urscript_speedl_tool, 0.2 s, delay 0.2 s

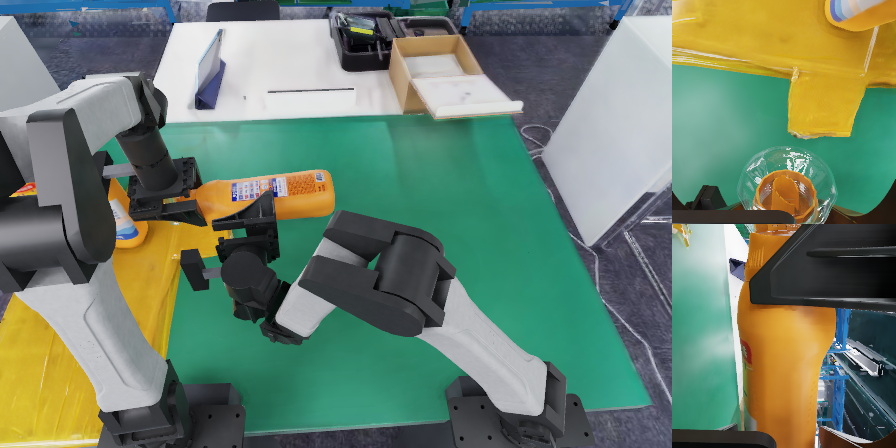R -109 565 436, -18 -1 98, 5 -100 0, 74. L -234 566 438, 0 100 -1, -21 1 98, 60. Camera 736, 1 81 58, 100 -1 0

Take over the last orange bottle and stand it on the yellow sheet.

speedl(in_tool([0.000, -0.001, 0.023, 0.00, -0.02, 0.01]), a=5) # right
rq_move(137) # right
speedl(in_tool([0.000, 0.000, 0.000, 0.00, 0.00, 0.00]), a=5) # left
rq_move(187) # left
